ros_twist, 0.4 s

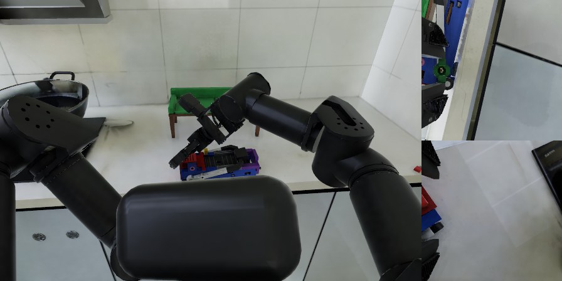R 612 73 31, 20 61 -77, 85 -50 -17, 82. L 481 31 31, 87 -9 -48, -3 97 -23, 35. Camera -67 20 562, 83 -7 -55, -8 -100 0

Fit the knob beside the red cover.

right_twist: {linear: {x: 0.000, y: 0.000, z: 0.000}, angular: {x: 0.00, y: 0.00, z: 0.00}}
right_gripper: {position: 0.082}
left_twist: {linear: {x: 0.024, y: 0.001, z: 0.000}, angular: {x: 0.00, y: 0.00, z: 0.00}}
left_gripper: {position: 0.000}
